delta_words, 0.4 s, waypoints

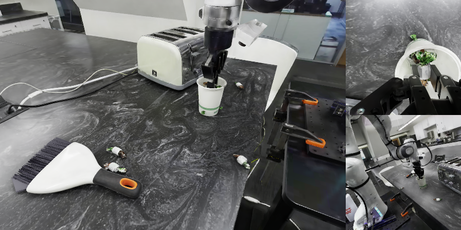R 122 283 553, 2 100 2, -54 3 -84, 22. Camera 385, 0 59 81, 100 0 0

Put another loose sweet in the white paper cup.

R left 6 down 17 near 4 tipnear 1 tipleft 1 close 21
